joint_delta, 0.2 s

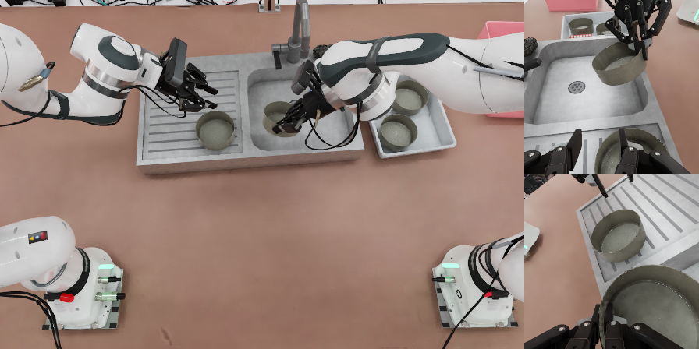R joints 29 17 18 -125 75 147 -84, 373 -5 178, -13 71 -69, 88 -24 -41, 10. L joints 17 9 -44 -135 -70 140 125, 452 174 202, -2 -76 -65, -100 4 -2, 43. Camera -99 33 1037, 36 1 -93, 0 -100 -1

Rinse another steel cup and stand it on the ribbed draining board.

R544480516475453593452491 L458531485541511538446499
